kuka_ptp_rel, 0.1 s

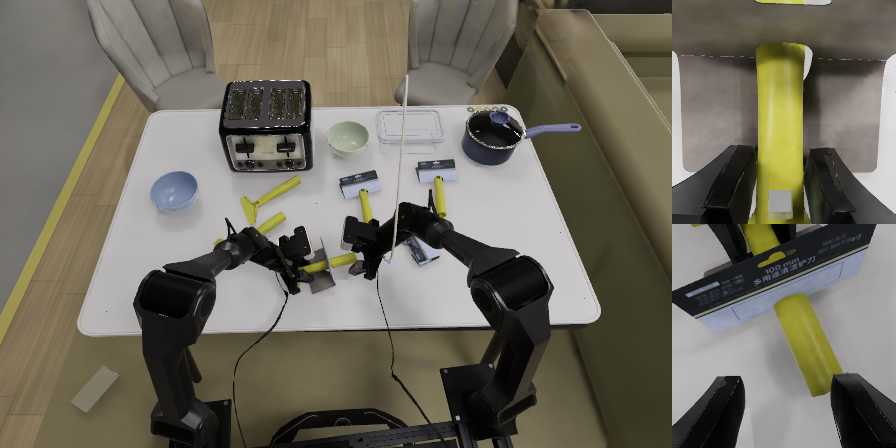R joints 19 110 -72 36 47 -79, 340 -50 73, 5 49 -87, 98 -18 -5, 44. L joints -22 114 -63 -51 40 100, 341 73 20, 7 -53 -84, -98 -18 3, 23. Camera -86 27 906, 54 -4 -84, -6 -100 0

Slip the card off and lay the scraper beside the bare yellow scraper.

R: PTP_REL {A1 1.32, A2 -2.17, A3 2.37, A4 -1.16, A5 -2.57, A6 5.02}
R: GRIP(44.5)
L: GRIP(0.0)
